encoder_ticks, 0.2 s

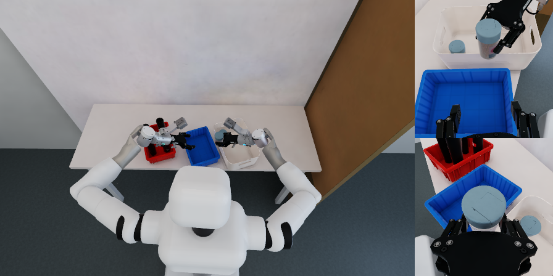R joints 55 41 -58 -81 39 29 40, 543 -54 173, 33 75 -58, 92 -39 1, 45. L joints -58 56 60 -99 -53 35 -34, 491 97 225, 34 -71 -62, -90 -43 0, 67. Camera -167 -27 1236, 56 3 -83, 5 -100 0
2670,2519,1389,1124,2493,2380,2504,45,1392,2688,2732,926,1446,2442,1661,67

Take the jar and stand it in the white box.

2622,2523,1442,1088,2542,2442,2365,32,1487,2741,2678,824,1341,2463,1873,68
